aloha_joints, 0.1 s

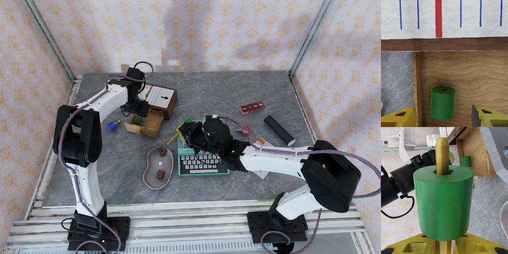R joints 48 83 39 24 0 90, 283 23 182, 61 71 -35, -23 -25 -94, 9. L joints -12 114 88 -43 -5 4, 445 196 93, 36 -1 -93, -30 -95 -11, 38. Camera -161 14 866, 56 -3 -83, -4 -100 1
[-0.217, 1.985, 1.538, -0.758, -0.085, 0.075, 0.41, 0.846, 1.447, 0.685, 0.415, -0.001, 1.574, 0.10]

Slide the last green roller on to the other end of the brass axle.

[-0.221, 2.009, 1.562, -0.808, -0.112, 0.091, 0.40, 0.846, 1.447, 0.685, 0.416, 0.000, 1.574, 0.00]
